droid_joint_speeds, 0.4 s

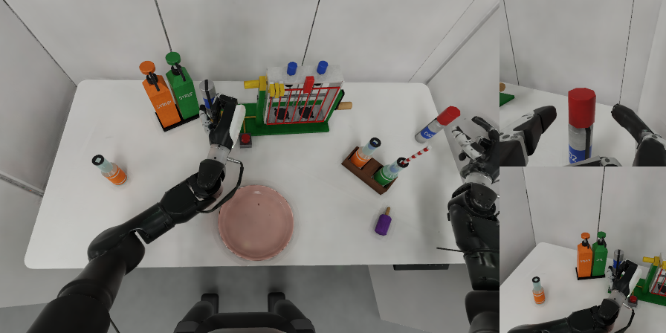R joints -17 -47 8 32 50 -6 -24, 516 -586 146, 93 37 -7, 37 -93 3, 55, tips 3 111 186, 5 188 179, 0 118 110, -25 125 117, -49 124 113. L joints -40 12 -55 21 144 10 -36, 593 93 132, 73 68 -6, 69 -73 2, 15, tips 3 134 186, 4 166 183, 10 119 114, 34 124 118, 58 125 113. Camera 151 2 717, 40 -3 -92, -2 -100 3

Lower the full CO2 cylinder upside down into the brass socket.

[0.00, 0.00, 0.00, 0.00, 0.00, 0.00, 0.00, 0.38, 0.000, 0.000, 0.000, 0.000, 0.000, 0.000, 0.000, 0.000, 0.000, 0.000, 0.000, 0.000, 0.000, 0.000, 0.000, -0.10, -0.05, -0.13, 0.27, -0.08, 0.17, 0.02, 1.00, 0.000, 0.000, 0.000, 0.000, 0.000, 0.000, 0.000, 0.000, 0.000, 0.000, 0.000, 0.000, 0.000, 0.000, 0.000]
